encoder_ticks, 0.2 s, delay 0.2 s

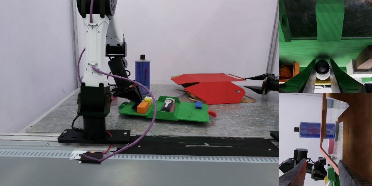R joints -25 138 62 75 -71 89, 463 -329 81, 69 73 0, 1 0 -100, 36. L joints -5 101 57 -48 21 -82, 265 189 37, -7 -36 -93, 98 -22 1, 14. Camera -551 157 300, 96 4 -26, 4 -100 0
1761,3620,2759,2905,1239,3059,36,1994,3197,2698,1497,2290,1119,14

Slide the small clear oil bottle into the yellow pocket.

1761,3620,2759,2905,1239,3059,36,1992,3189,2695,1496,2288,1119,28
